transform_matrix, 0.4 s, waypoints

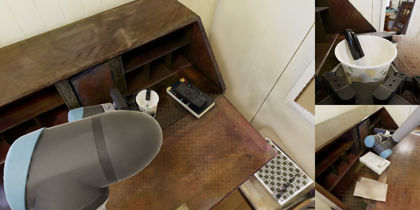R 600 -246 60, -7 -94 -35, -100 7 0, 85. Camera 144 0 782, 49 -32 -81, -54 -84 0
matrix: -0.027 -0.997 -0.067 0.600 -0.347 0.072 -0.935 -0.246 0.938 -0.002 -0.348 0.060; gripper: 0.085

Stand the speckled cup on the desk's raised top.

matrix: -0.021 -0.998 -0.064 0.599 -0.337 0.068 -0.939 -0.246 0.941 0.002 -0.337 0.074; gripper: 0.078
